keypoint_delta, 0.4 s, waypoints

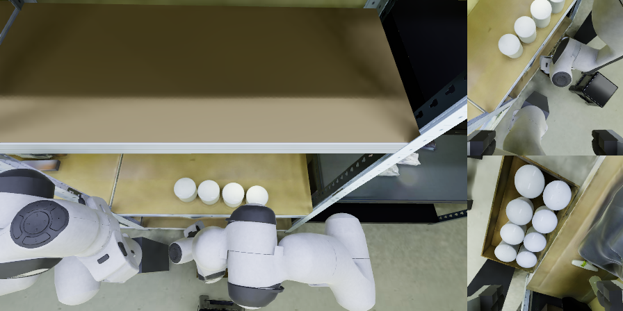R -83 1189 101, 40 89 22, -47 -1 88, 77. L -271 650 61, 2 100 2, 58 0 -82, 78. Camera 1092, 1 91 41, 100 -1 0

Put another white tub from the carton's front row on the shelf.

R600631490473498432562499463 L500500500500500500500500500
